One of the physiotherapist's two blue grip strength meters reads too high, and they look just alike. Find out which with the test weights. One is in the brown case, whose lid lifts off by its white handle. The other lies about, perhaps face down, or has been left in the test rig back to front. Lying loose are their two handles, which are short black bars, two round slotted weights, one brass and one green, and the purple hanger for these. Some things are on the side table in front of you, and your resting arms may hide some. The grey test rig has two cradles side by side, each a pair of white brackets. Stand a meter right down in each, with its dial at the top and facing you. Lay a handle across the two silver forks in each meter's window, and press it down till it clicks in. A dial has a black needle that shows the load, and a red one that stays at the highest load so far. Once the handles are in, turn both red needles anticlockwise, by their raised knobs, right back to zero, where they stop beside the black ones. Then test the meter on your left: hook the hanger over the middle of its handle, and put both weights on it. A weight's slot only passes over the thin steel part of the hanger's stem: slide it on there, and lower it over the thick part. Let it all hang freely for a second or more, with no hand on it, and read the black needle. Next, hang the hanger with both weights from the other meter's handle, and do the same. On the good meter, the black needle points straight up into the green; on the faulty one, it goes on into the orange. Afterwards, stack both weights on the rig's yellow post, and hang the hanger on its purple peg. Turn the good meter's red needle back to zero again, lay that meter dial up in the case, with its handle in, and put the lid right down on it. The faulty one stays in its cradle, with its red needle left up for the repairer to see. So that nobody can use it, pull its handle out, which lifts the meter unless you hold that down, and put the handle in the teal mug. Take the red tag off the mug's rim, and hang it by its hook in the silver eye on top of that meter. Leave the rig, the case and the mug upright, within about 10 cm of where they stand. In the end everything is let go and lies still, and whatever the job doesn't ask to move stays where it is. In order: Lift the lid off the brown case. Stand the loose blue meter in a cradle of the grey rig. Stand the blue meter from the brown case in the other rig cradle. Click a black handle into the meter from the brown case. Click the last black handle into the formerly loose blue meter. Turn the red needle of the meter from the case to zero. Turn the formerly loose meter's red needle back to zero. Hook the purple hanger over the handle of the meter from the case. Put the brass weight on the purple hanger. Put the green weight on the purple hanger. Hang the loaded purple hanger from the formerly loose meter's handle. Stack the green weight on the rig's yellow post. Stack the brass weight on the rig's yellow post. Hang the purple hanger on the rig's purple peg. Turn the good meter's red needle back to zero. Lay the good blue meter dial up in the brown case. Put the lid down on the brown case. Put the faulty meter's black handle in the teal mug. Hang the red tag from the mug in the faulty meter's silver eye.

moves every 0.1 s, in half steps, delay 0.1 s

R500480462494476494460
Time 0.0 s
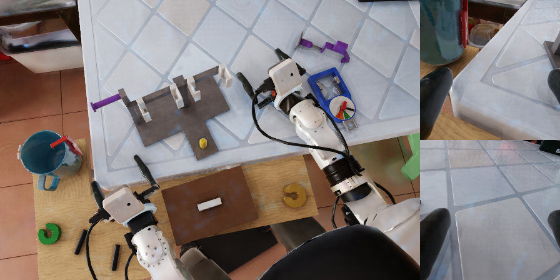C575 R523657338450522584583485553082e567639259 L451657279449518584585493552083e502645204

R501460425488452485460
R494440394485434483464
R488432388484430485483
R488438385483430486493
R491442388483434486500
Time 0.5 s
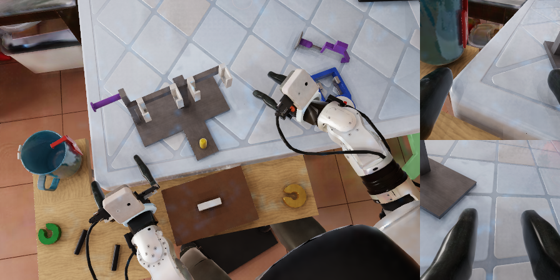C575 R523649321426536557555482582035e580634257 L451657279449518584585493552083e502645204

R479464384483438486500
R468484382485444486500
R460504377485448486500
R454518371486448484500
R452522370486448484500
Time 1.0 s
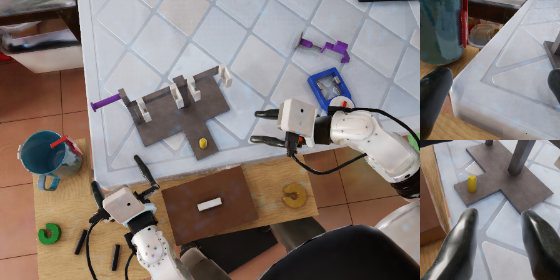C575 R517643295414548516511488599034e588627260 L451657279449518584585493552083e502645204

R453522373486448484500
R456524372487450483500
R457528371486450481500
R475522416490468486500
R495518459492486490500
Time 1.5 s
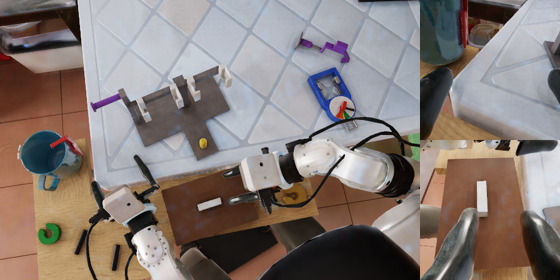C575 R505646268420556477471498596034e582628269 L451657279449518584585493552083e502645204

R505512492497500493500
R502506501
R502504504
R500500504
R500500504
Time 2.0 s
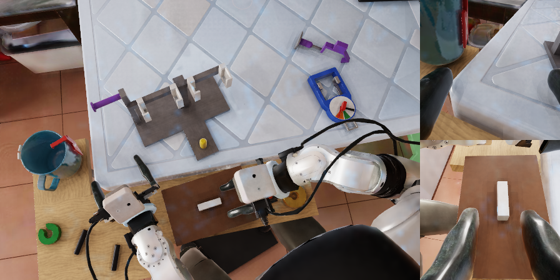C575 R505648264423558473467501594034e580629270 L451657279449518584585493552083e502645204

hold
hold
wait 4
R488514500501500503500
R477526502502500504500
R467534496
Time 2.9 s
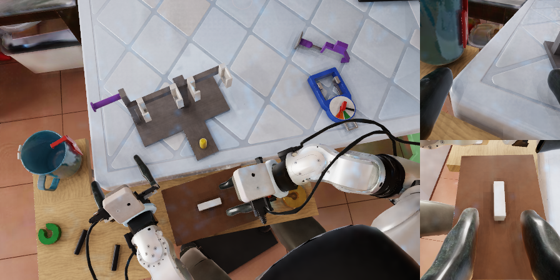C575 R504649265422558474468500595034e580629270 L451657279449518584585493552083e502645204

R466532490
R475526487
R483522489
R491514492
R493508493
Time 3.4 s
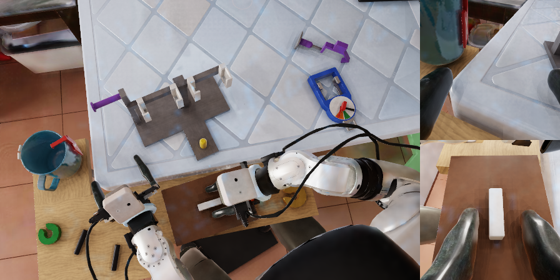C575 R498654264422557475469499595034e575632270 L451657279449518584585493552083e502645204

R496504495500500500466
R498502496500500500466
R500502496498498499479
R500502500500500500489
R500502500500500500489
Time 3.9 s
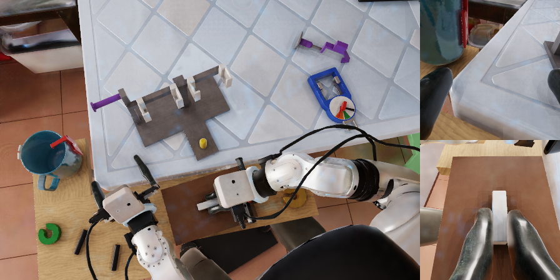C575 R497655263422557474468499595012e574632270 L451657279449518584585493552083e502645204

R500502500500500500489
R500484500
R500466500
R502450501
R500444500
R502464494
R502482494
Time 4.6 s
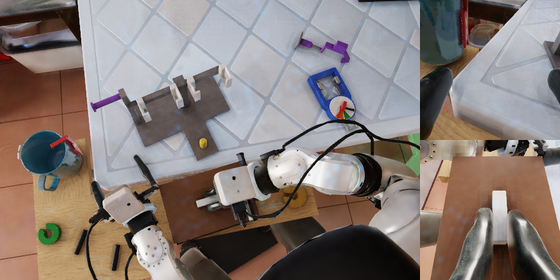C575 R497648264422558476469498595012e572632272 L451657279449518584585493552083e502645204

R503494495
R500494496
R500496496
R500496496
R499496497
R499496497
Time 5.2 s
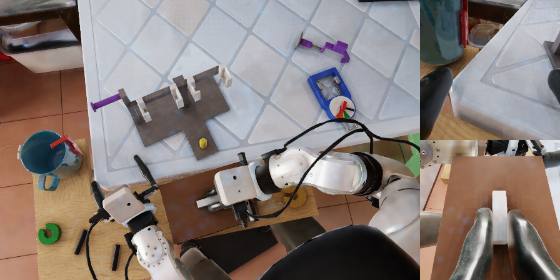C575 R497647264422558476469499595012e571633272 L451657279449518584585493552083e502645204

hold
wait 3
R520498546498522499490
R542498591497542501490
R558496625498558499490
R558492632499560502490
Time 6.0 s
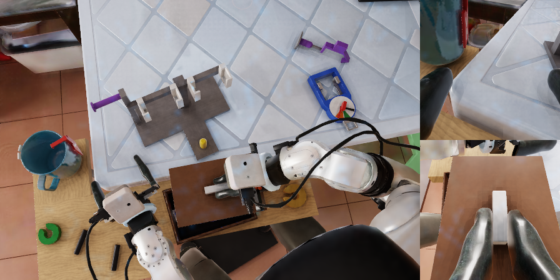C575 R502647272420558486483501599012e575632270 L451657279449518584585493552083e502645204

R556492635500560500490
R558498636498560499490
R547508634497556501490
R542520636496556500490
R533524637498552499490
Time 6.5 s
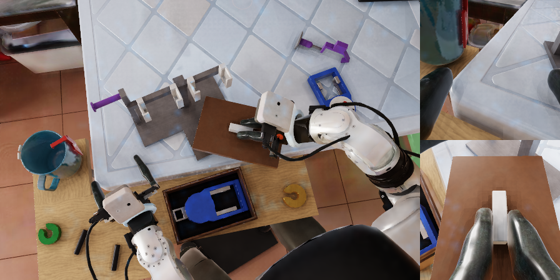C575 R512646300420557519525503597012e578632267 L451657279449518584585493552083e502645204

R531526641499550497490
R531530638498550496490
R532534636498550496490
R531536626498548496490
R531536619499544494490
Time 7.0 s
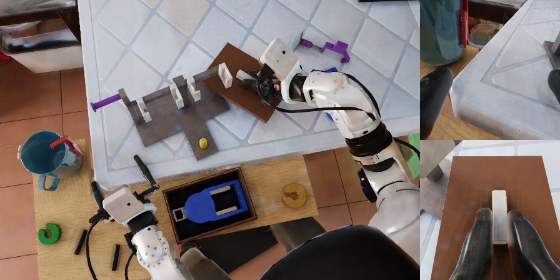C575 R516651328431558544557505582012e570632274 L451657279449518584585493552083e502645204

R526544585499532494490
R521550553500520496490
R513542525502508497490
R506526516
R501510510
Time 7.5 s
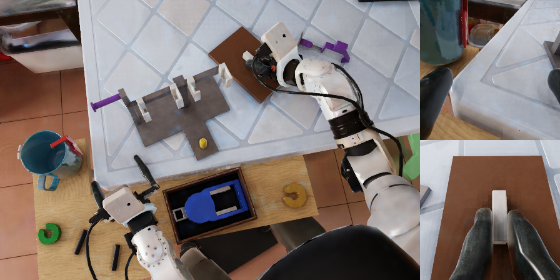C575 R520661341441559555571506570012e564632277 L451657279449518584585493552083e502645204

R501508506
R502506501
R503506499
R503506499
R503506499
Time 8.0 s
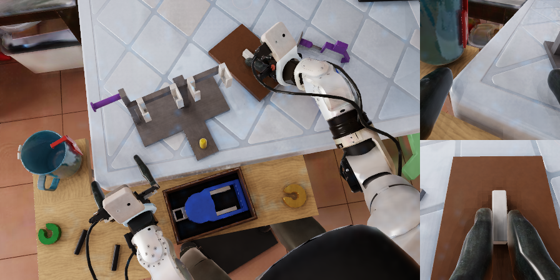C575 R520661342441558556571504571012e564632277 L451657279449518584585493552083e502645204

R503506499
R503504499
R503504499
R503504499
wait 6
R501502498498502499519
R501502498498502499519
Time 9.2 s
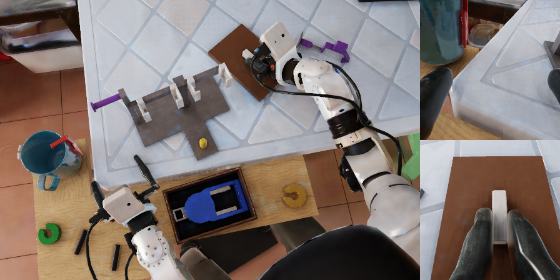C575 R520662342441559556571504571013e564632277 L451657279449518584585493552083e502645204

R500498500502500501514
hold
hold
hold
hold
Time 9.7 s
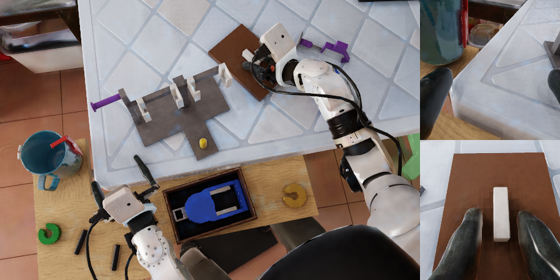C575 R520662342441559555570504571028e564632277 L451657279449518584585493552083e502645204

R499476502
R499454502
R500438504504498500500
R496428510512496500500
R494426520530488493500
R496426528546482484500
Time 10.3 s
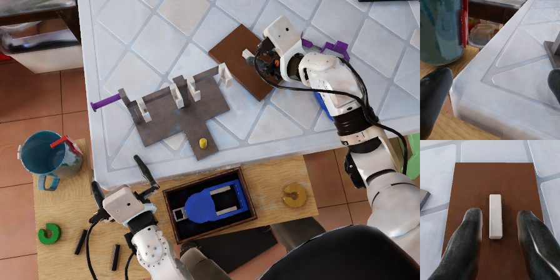C575 R522655342443560556571500571028e566630279 L451657279449518584585493552083e502645204

R496426536562474478540
R497428534568470472540
R498426537570468471536
R498426537571468470517
R497436531569468470507
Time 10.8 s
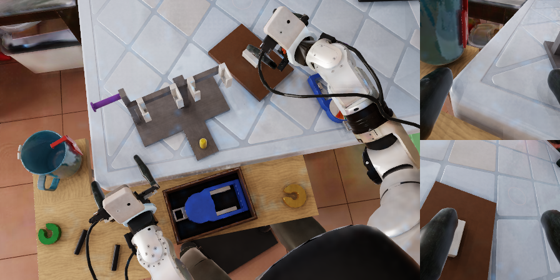C575 R523642349442544569553457573073e572626280 L451657279449518584585493552083e502645204

R499440528569468470500
R488460507564464470500
R479482489561458468500
R472498473556456464500
R469506466554454463500
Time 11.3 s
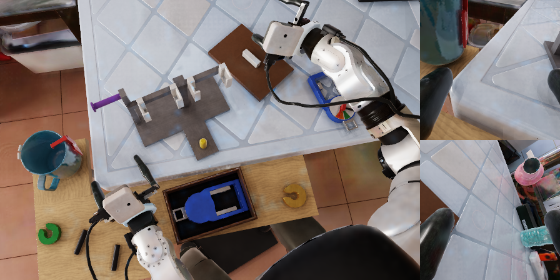C575 R522635352433527569521418553077e576622281 L451657279449518584585493552083e502645204

R468512461552452462500
R469516459552452462500
R474516462551454461500
R478512464548454462500
R500514474537454457500
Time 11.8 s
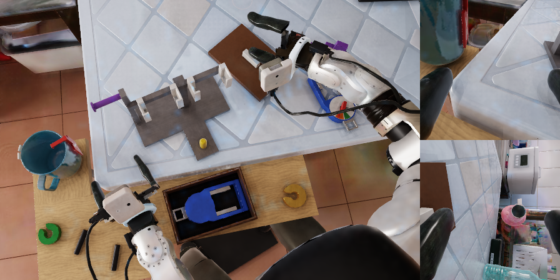C575 R516640343419525553482403518077e578619283 L451657279449518584585493552083e502645204

R520514484527456453500
R537514490521458449500
R546516494516460449500
R553516496514462448500
R554522494513462446500
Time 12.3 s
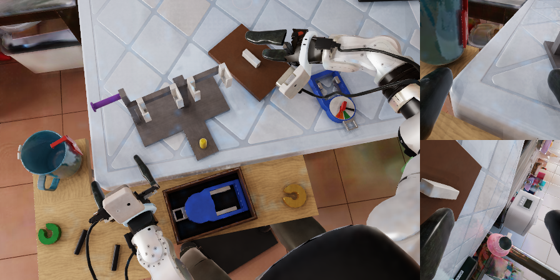C575 R520643340417546532448416486077e577609288 L451657279449518584585493552083e502645204

R565526491510464443500
R572528487508466439500
R595530470495474433500
R611532457488482426500
R622530443481486422500
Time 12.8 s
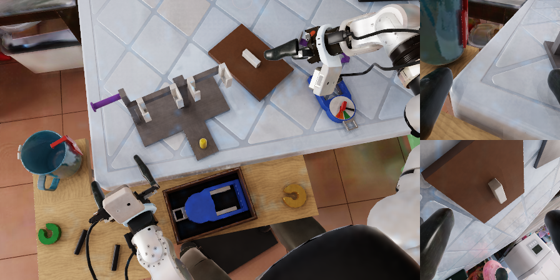C575 R535649336439578515423447465077e575600292 L451657279449518584585493552083e502645204

R622528435478488419500
R626528433476490418500
R630526433476490418500
R583510456484494447500
R542498479492498476500
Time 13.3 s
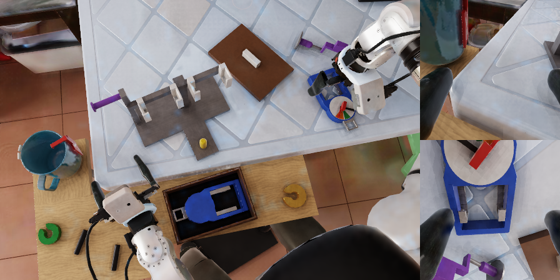C575 R560657322493600497409492460077e577596291 L451657279449518584585493552083e502645204

R511492498499502494500
R505492503
R505492503
R503492502
R501494503
